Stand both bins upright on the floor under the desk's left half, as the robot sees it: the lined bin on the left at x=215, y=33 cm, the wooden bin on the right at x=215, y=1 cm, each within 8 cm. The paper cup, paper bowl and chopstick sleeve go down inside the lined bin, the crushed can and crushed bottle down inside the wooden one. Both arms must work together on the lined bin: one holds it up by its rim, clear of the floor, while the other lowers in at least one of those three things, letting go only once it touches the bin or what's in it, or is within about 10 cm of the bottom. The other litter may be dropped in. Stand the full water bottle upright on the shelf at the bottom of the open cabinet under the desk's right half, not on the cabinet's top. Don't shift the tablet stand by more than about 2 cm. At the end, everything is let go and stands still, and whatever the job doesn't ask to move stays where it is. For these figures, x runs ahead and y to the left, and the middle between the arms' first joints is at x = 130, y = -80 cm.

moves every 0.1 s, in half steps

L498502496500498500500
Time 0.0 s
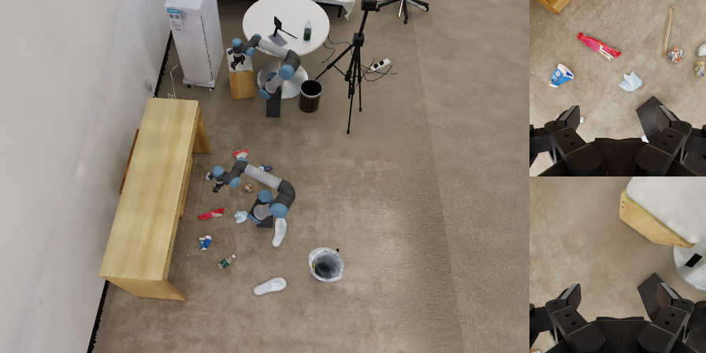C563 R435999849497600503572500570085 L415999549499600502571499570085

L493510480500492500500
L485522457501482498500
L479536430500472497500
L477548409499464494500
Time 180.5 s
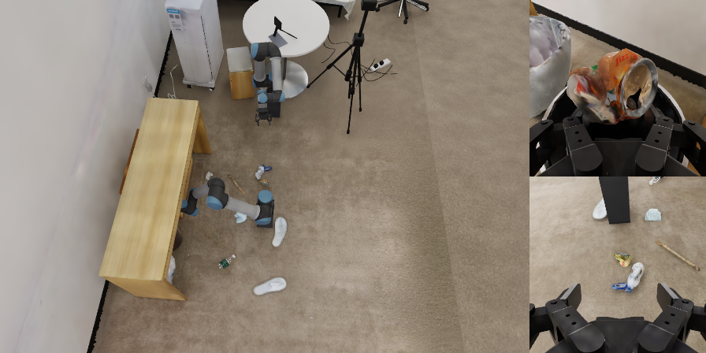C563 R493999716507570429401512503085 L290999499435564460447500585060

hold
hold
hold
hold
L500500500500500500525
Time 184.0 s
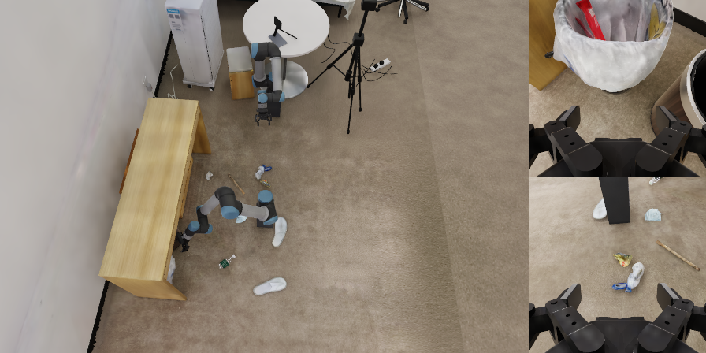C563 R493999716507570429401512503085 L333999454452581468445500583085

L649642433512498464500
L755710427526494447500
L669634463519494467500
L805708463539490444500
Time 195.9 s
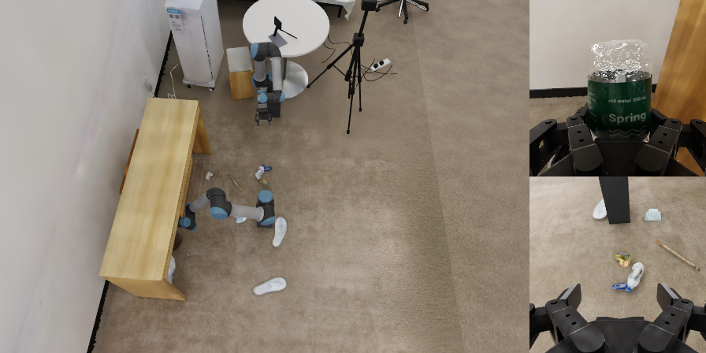C563 R493999716507570429401512503085 L284999499413547513514500599055

L500604500
L500630500
L503584500
L500524500
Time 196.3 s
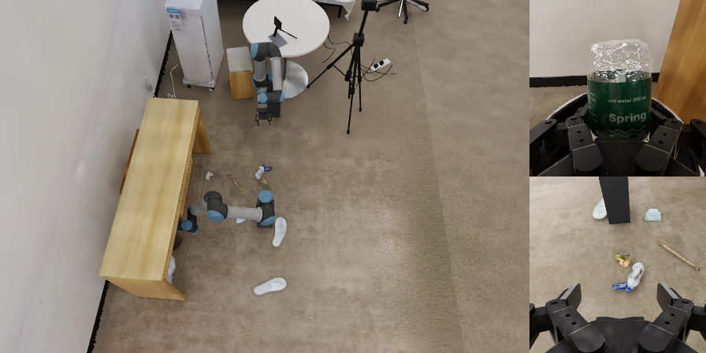C563 R493999716507570429401512503085 L285999499413547513514499599055

hold
L498496499
L497496500
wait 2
L500498500500500500530
L500498500500500500530
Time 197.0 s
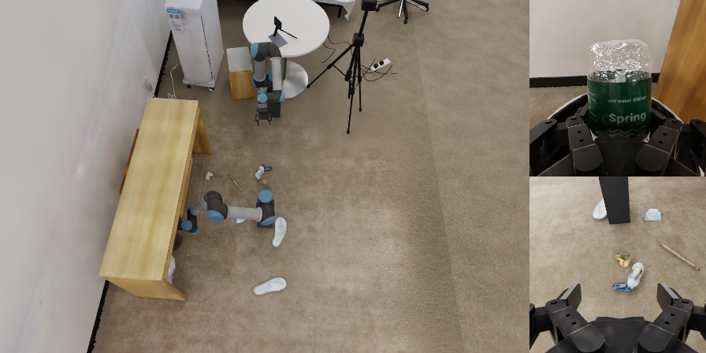C563 R493999716507570429401512503085 L284999499413547513514499599058

L500498500500500500530
L500498500500500500524
L500498500500500500512
hold
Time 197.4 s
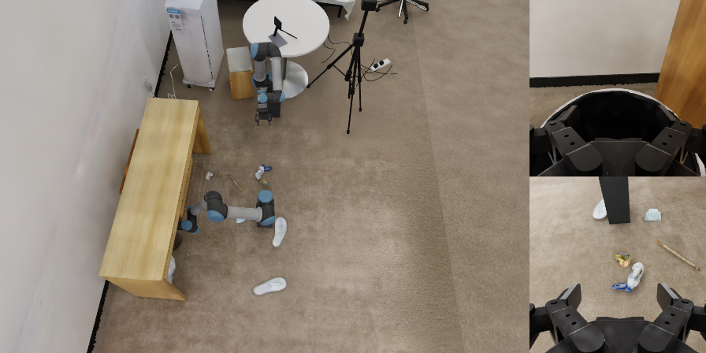C563 R493999716507570429401512503085 L284999499413547513514499599085

hold
hold
hold
hold
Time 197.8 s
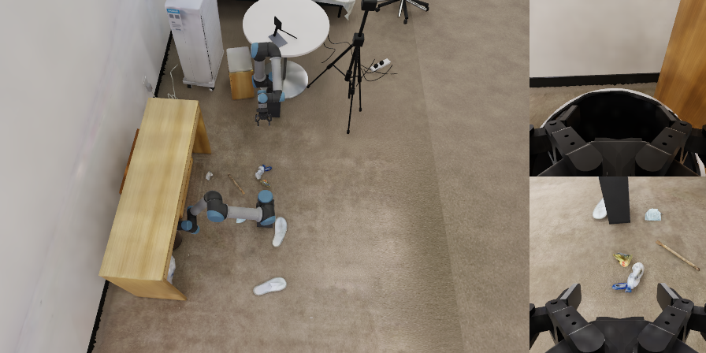C563 R493999716507570429401512503085 L284999499413547513514499599085

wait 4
L506492502
L524476508
L553454516
L582434523
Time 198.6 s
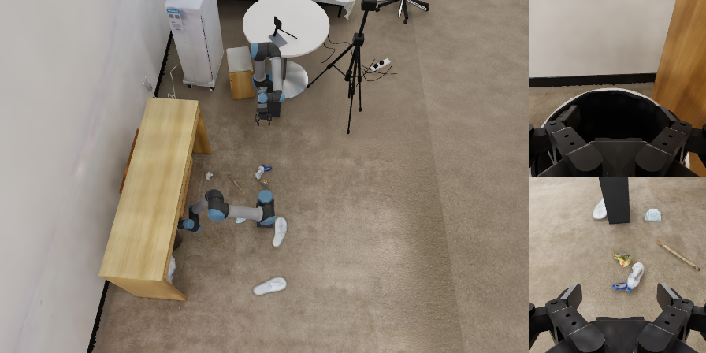C563 R493999716507570429401512503085 L291999501413548513514499599085

L606422528
L625416529
L640414533
L646420530
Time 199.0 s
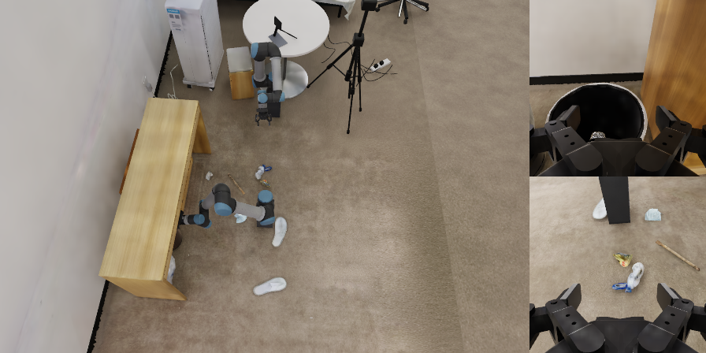C563 R493999716507570429401512503085 L314999506413548513514499599085

L643428528
L629442523
L603458519
L567474514
